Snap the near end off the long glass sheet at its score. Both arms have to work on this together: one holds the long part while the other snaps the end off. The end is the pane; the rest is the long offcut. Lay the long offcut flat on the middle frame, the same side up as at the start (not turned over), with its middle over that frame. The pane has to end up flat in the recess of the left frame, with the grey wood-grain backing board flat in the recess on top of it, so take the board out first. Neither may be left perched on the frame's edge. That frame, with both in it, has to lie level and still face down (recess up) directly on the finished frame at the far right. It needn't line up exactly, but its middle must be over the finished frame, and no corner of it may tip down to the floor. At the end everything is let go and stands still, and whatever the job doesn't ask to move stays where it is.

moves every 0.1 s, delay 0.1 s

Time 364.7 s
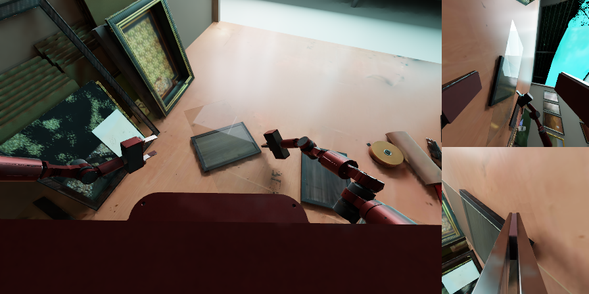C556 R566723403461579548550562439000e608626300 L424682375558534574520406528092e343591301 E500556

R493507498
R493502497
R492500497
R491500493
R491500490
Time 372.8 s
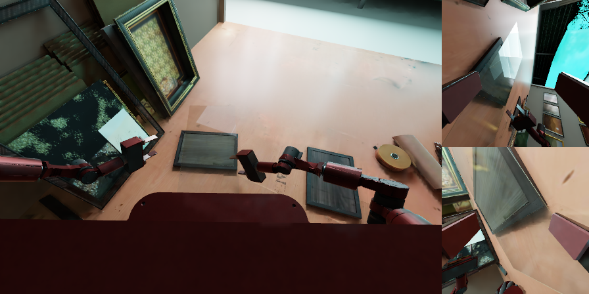C556 R517709362443569544547572448092e621626294 L420682375558534574520406527092e338591302 E500556

R487492495503497512500e503492507
R492491498503500512500e504492507
R497490500503501512500e504491507
R503489504504502512500e504490508
R509489509505504511500e504491507
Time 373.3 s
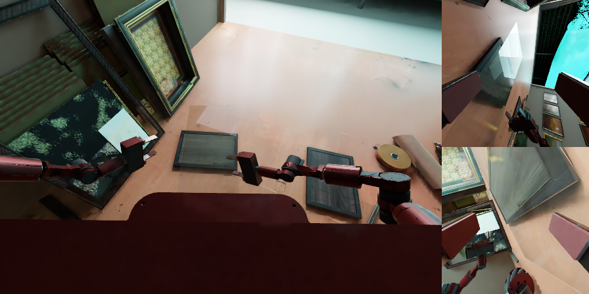C556 R511704360427551546529584454092e623622297 L420682375558534574520406527092e338591302 E500556

R514489511506504510500e504492506
R518488513506505509500e504493505
R521488514506506508500e504493505
R523488514506507507500e503493504
R524488515507506506500e503494504
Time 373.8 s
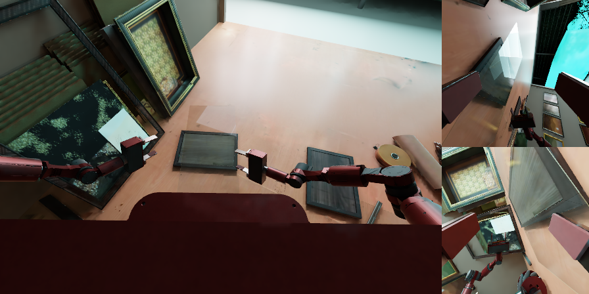C556 R520698366425532558509592462092e625618300 L420682375558534574520406527092e338591302 E500556

R523490513506505505500e503495503
R519492510505505503500e503496502
R515494508503504502500e502497502
R509496505e501498501
R503498502e501499500
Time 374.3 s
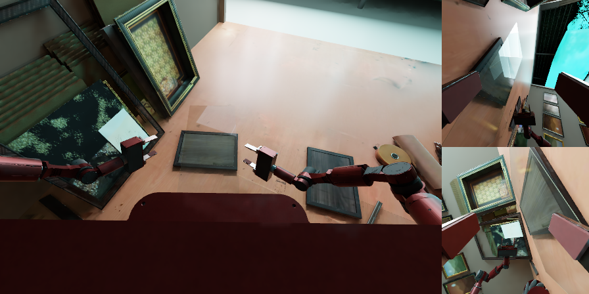C556 R530694372428521567500595470092e626616302 L420682375558534574520406527092e338591302 E500556

hold
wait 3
L501500499e500502499
L505501495501501499500e500504498
L510503490501504498500e501506497
L515505485500506498500e501507496
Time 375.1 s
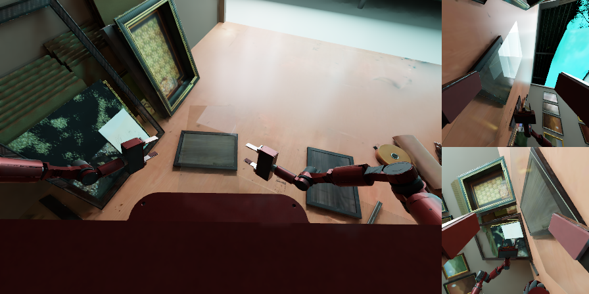C556 R530694372429521567500595470092e626616302 L421683373560533573520406527092e338592301 E500556

L518507480500508499500e500509495
L520508475501509499500e500511493
L521510472501510499500e501513492
L521513469500511499500e501514491
L521514467500511500500e501515490
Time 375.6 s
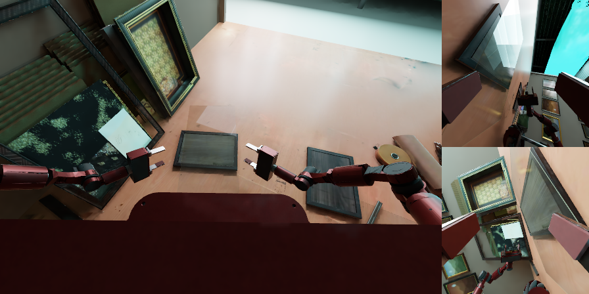C556 R530694372429521567500595470092e626616302 L430686362571531563521405523092e338597298 E500556

L519516464500512500500e501515489
L517518464500512501500e502516489
L515520464500511502500e502515488
L512520464500511502500e502515488
L509521465500511502500e502514488
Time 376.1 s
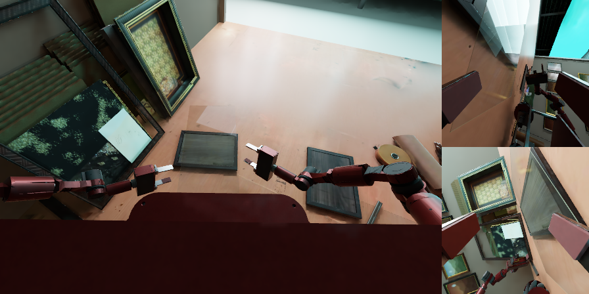C556 R530694372429521567500595470092e626616302 L441697341584532544526405518092e339607292 E500556

L506521468500509503500e502513489
L504520471500508503500e501511489
L503518474500508503500e501510490
L502516478500507503500e501508491
L500513483500505502500e501507493
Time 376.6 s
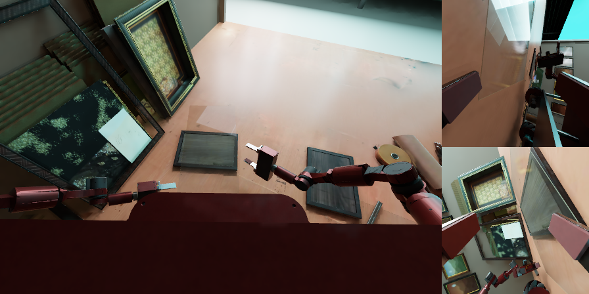C556 R530694372429521567500595470092e626616302 L444707325588536529534407513092e340613287 E500556

L499510488500503502500e500505494
L500506493e500502497
L500501498e500500499
hold
hold
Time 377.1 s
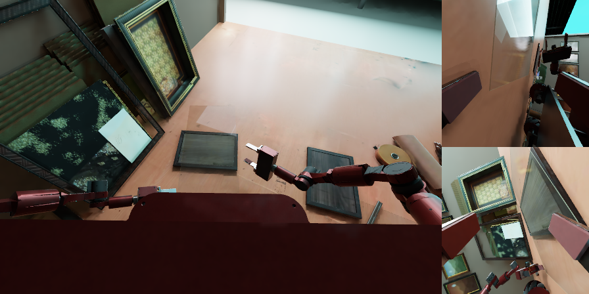C556 R530694372429521567500595470092e626616302 L443711321589538526537408512092e340615285 E500556

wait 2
L504504501
L508508503
L510509503
L506505502
L507502502
L511502504
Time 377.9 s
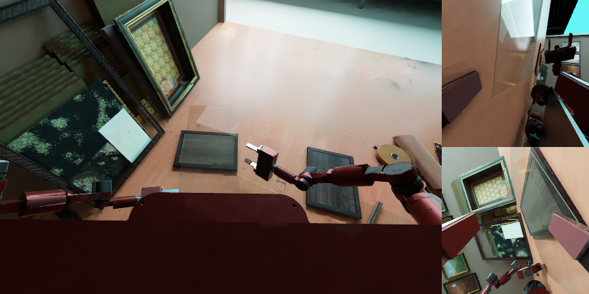C556 R530694372429521567500595470092e626616302 L446715322588539526537408512091e344618285 E500556

L513501504
L512499503
L511499503
L511499503
L506500502
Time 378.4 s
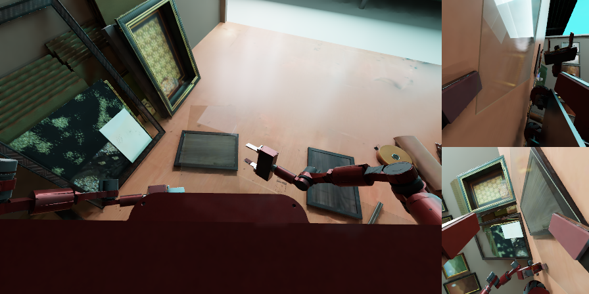C556 R530694372429521567500595470092e626616302 L452715324588538527537408512091e347620287 E500556

hold
L498495500501500497500
L496491500501500494500
L496489498500500490500
L496487499501500488500
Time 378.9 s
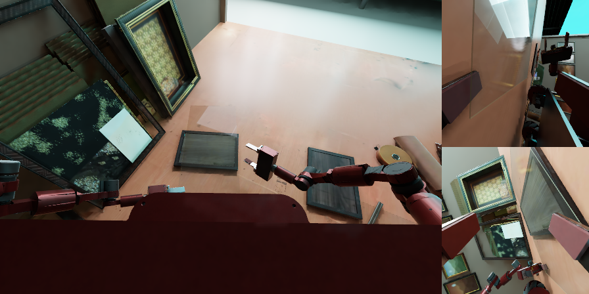C556 R530694372429521567500595470092e626616302 L452713324591532526531405511091e348621286 E500556

L498493499501500493500
L498492500500499494500
L497487500500499491500
L498490500500500493500
L498494500499500494476
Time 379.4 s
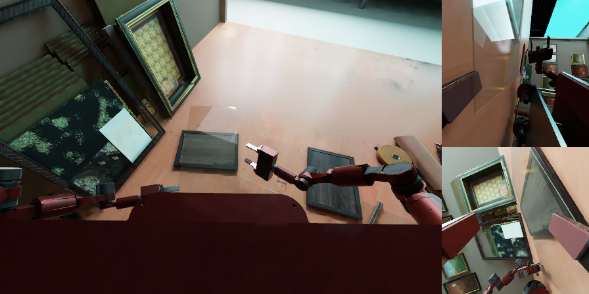C556 R530694372429521567500595470092e626616302 L450708324594518527516402510091e350625283 E500556

L497496500499500493476
L498497500499500495468
L499497500498499498472
L499497500498499498466
L499497500498500497470
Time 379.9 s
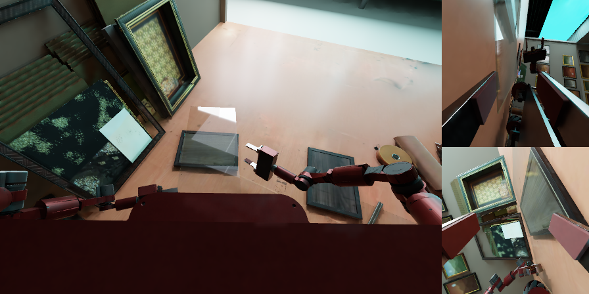C556 R530694372429521567500595470092e626616302 L449707323595511528508401514035e352627282 E500556

L499497501498500499484
L500496501499500500490
L500496501499500500488
L500496501499500500489
L500491502499500499500
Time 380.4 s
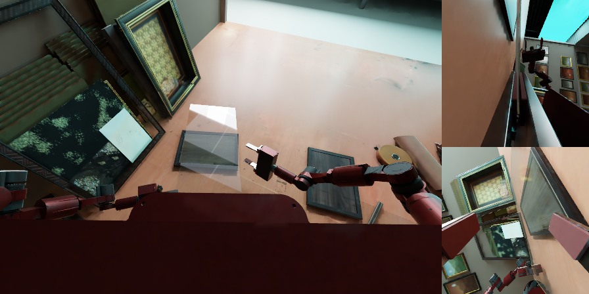C556 R530694372429521567500595470092e626616302 L449705323596511527506402517002e352626282 E500556

L500487503498500498500
L500485503
L500485503499499498499
L499491502
L499491502
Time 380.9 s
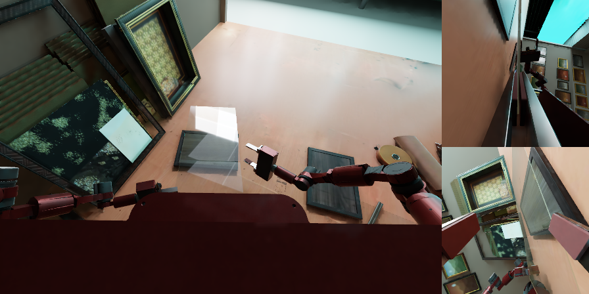C556 R530694372429521567500595470092e626616302 L449699324596509527503402521002e348623283 E500556

L500487503499500499499
L500485503498500498499
L500485503
L500491502500500499499
L500491503499500499499
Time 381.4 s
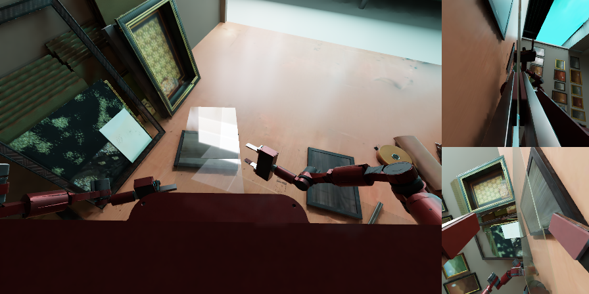C556 R530694372429521567500595470092e626616302 L449694325596508527501403523002e344620284 E500556

L500487504498500500499
L500485504498500500499
L499485504
L500490503499500500499
L500490503
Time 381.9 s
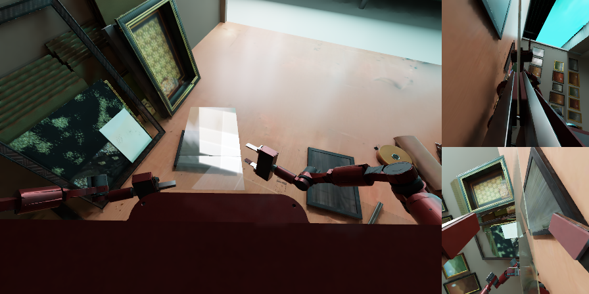C556 R530694372429521567500595470092e626616302 L449688327596508527501404527002e341615285 E500556

L500486504498500500499
L500484504
L500485504499500500499
L500490503
L500495502
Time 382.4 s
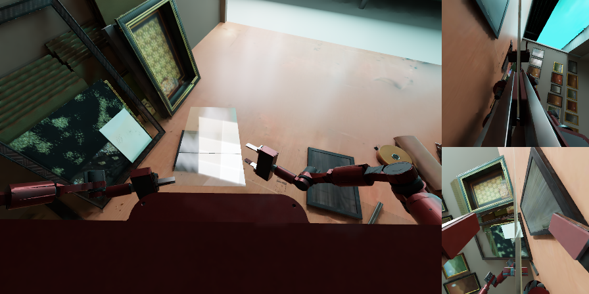C556 R530694372429521567500595470092e626616302 L449681329596510527501405530002e338611287 E500556

hold
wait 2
R497503504501500501500
R494506507
R492507507
R492507508
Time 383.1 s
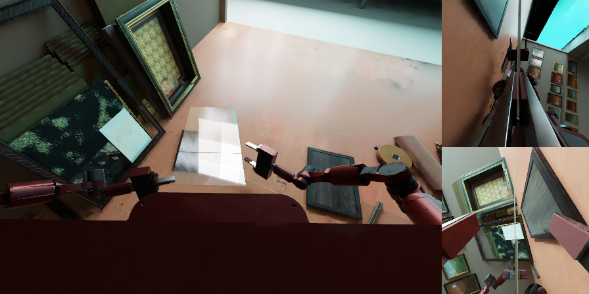C556 R530695376429520568499596471092e623617302 L449681329596510527501405530002e337610287 E500556

R492507508501500501500
R493506506
R492505506
R491504509
R490504509
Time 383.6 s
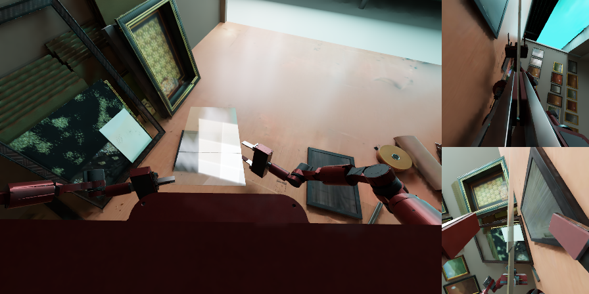C556 R526699380429519568498596471092e614620302 L449681329596509527501405530002e337610287 E500556

R489504508
R490504508
R493502505
R494501505
R492502506
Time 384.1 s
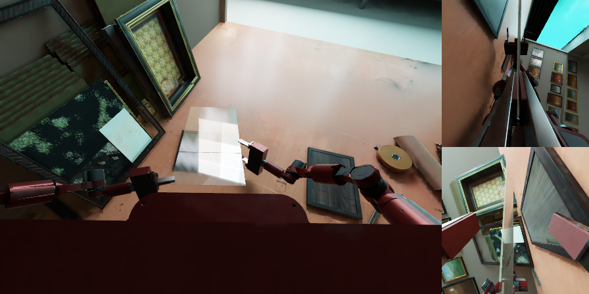C556 R522701384429519568498596472092e606622303 L449681329596509527501405530002e337610287 E500556

R492501506
R493501505
R494501504
R494500504
R495500504
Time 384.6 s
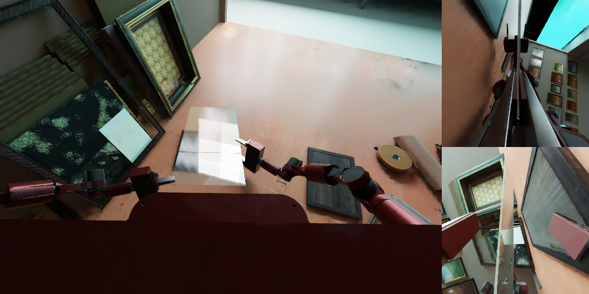C556 R518701387429518568498596472092e600624302 L449681329596509527501405530002e337610287 E500556

R496501503
R496501502
R496500502
R497500502
R499499501500500500485
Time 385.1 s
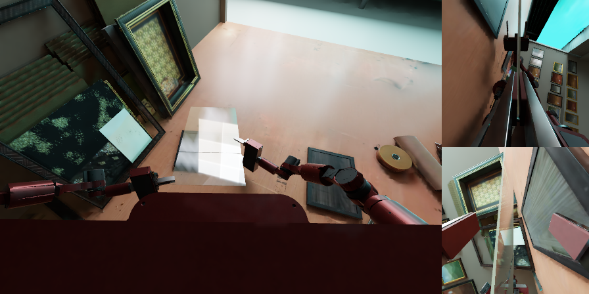C556 R517702389429518568498596472092e596624301 L449681329596509527501405530002e337610287 E500556

R500497500500500500485
R500497501500500500481
R500497501500500500483
R500496501500500500480
R501496502500501500483
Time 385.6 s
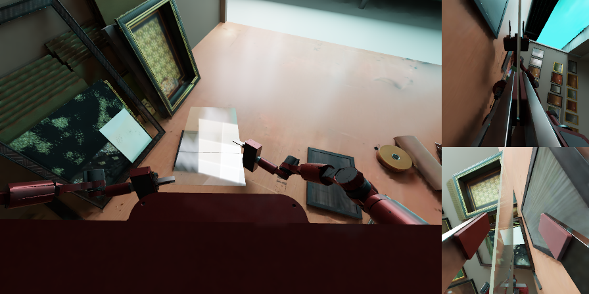C556 R515702389428519567498596472064e596624302 L449681329596509527501405530002e337610287 E500556

R501496501500500500479
R500496501500500500482
R500496502500500500480
R500497501500500500482
R500497501500500500479
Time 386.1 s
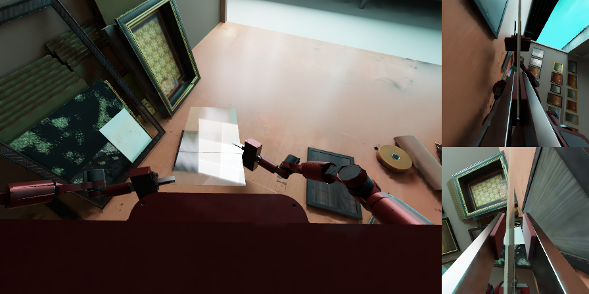C556 R515700389429519567498596472020e598622303 L449681329596509527501405530002e337610287 E500556

R500497500500500500483
R500498500
hold
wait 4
L500499500499500500514
L500497501499500500512
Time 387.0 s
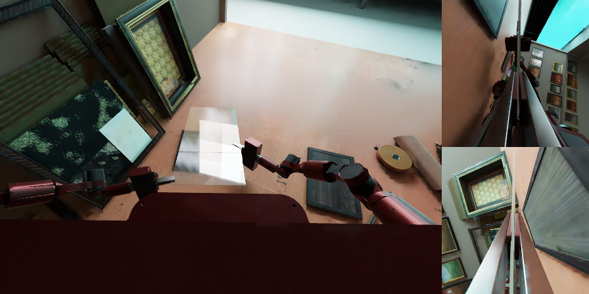C556 R515699389429518568499596473002e599622304 L449680329596509527501405530002e337610287 E500556

L506498502
L512500503
L512501504
L509500503
L504501501500500500494
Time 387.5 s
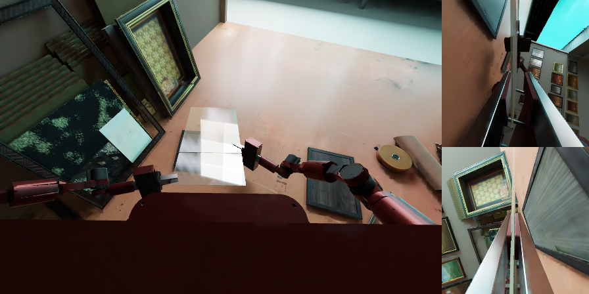C556 R516699389429519568499596473002e599622304 L452680330596510527501405530014e339610288 E500556

L501502500500500500494
L500502499499500500490
L500502499499500500492
L500506498504500500500
L500511496508500500500
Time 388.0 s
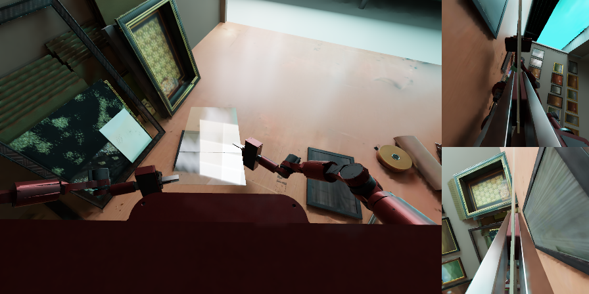C556 R516699390429519568499596473002e599622304 L453681331596509527501404529002e340612288 E500556

L500513496508500500500
L501507498504500500499
L501508498505500500499
L499512498508500500499
L500513497508500500499
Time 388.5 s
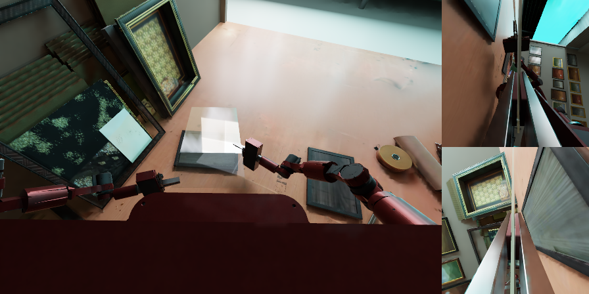C556 R516700389429519568500596472003e599622304 L453686330596504528499401516002e344618286 E500556

L500508498505500500499
L500508499505500500499
L500510499508500501499
L500510499507500501499
L500509499506500500499
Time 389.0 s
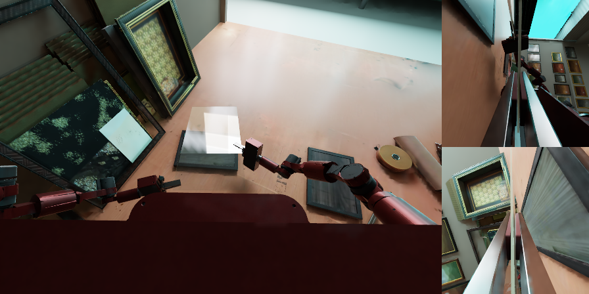C556 R517700389429520568500596472003e599622304 L454690329596500528499400505002e349623284 E500556

L500506500503500500498
L500506500502500500498
L500507500503500500498
L501506501503500500499
L501505501503500500499
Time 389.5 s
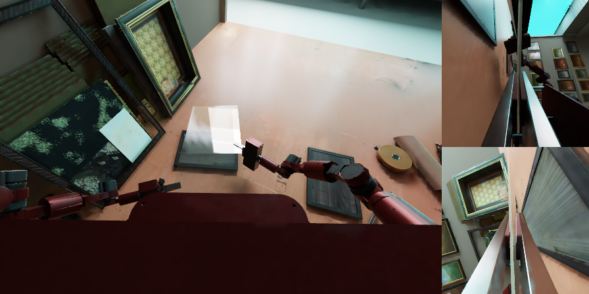C556 R517700390429519568499596472003e599622304 L453696328596499528500400495002e354628282 E500556

L500505500503500500499
L500504500503500500499
hold
L501499498
L500499496
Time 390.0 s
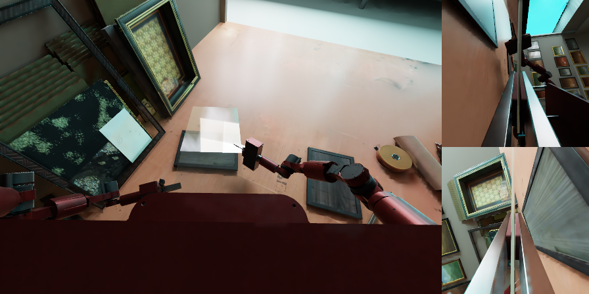C556 R517699390429519568499596472003e599622304 L453698329596498528501400490002e357630282 E500556

L500499497499500500499
L500499497
L500499496
L500498497499500500499
L500498497
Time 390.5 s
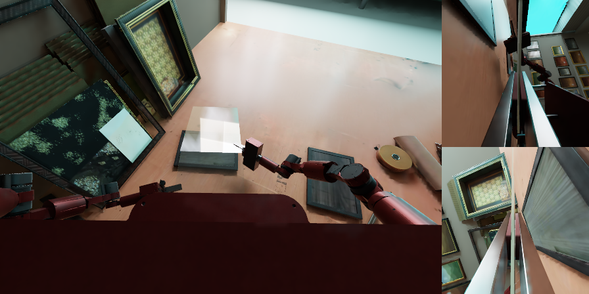C556 R517699390429519568499596472003e599622304 L454698327596498528500400491002e356630281 E500556

L500499497
L500499498499500500499
L500499497
L500499497
L500498497499500499499
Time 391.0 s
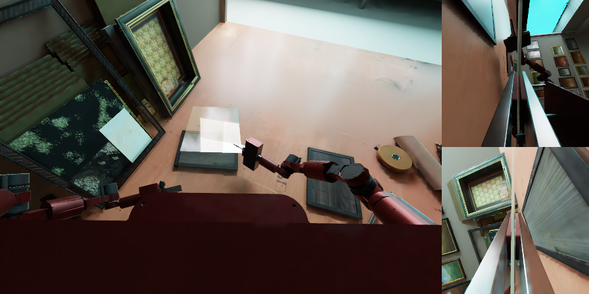C556 R517699390429519568499596472003e599622304 L454697325596498528500400491002e355629281 E500556

L500499498
hold
hold
hold
hold
R500493500503500500499 L500495499
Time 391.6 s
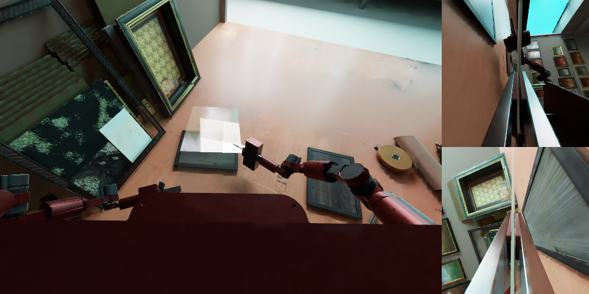C556 R517699390429519568499596472003e599622304 L454697325596498528500400492002e354629280 E500556

R500487500507500500499 L500490498
R501486500508500500500 L499489497
R500488501507500500499 L499493498
R501488501507500499500 L499493498
R500485500508500499500 L500490498
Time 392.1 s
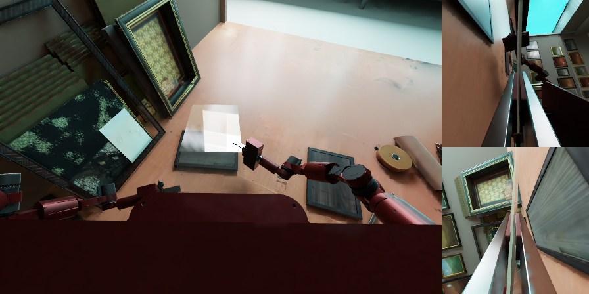C556 R516696389429514569499598479004e601622303 L453694324596498528500400492002e350627280 E500556

R500484500508500500500 L500490498
R500487501507500500497 L500492498
R500487501507500500497 L499492498
R500485500508500499497 L500490498
R501484500509501499497 L500490498
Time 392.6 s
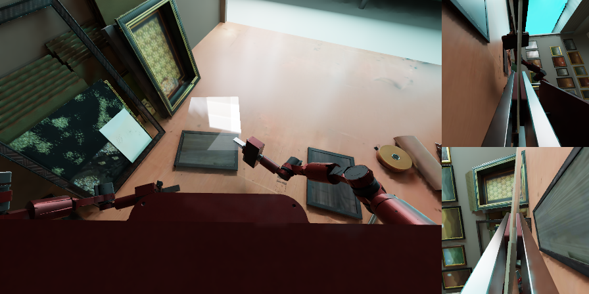C556 R516688389429504570499600493005e602623303 L454688322596497528499400492002e346624279 E500556

R501488501507501500496 L499492498
R500494501503500500496 L499497499
R500497500
R500498500
hold
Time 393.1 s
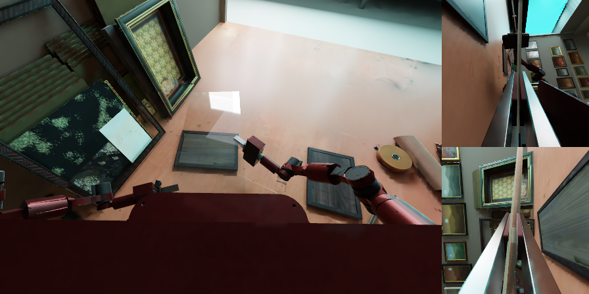C556 R516685389429500570499600499006e603623302 L453686322596498528500400492002e344622279 E500556

R500498500
R500498500
hold
hold
hold
